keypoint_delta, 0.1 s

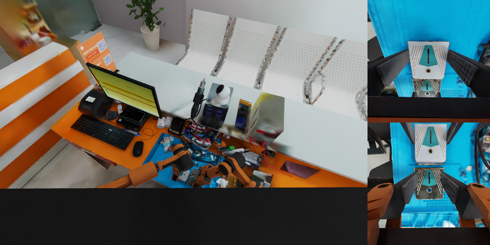R 58 896 232, -30 95 14, 41 0 91, 44. L -23 922 272, 0 100 0, 41 0 91, 70. Base. Camera 939, 0 83 56, 100 0 0

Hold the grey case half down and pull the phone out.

R496500502495499497499499505 L499501502498499496503500509 B500500500
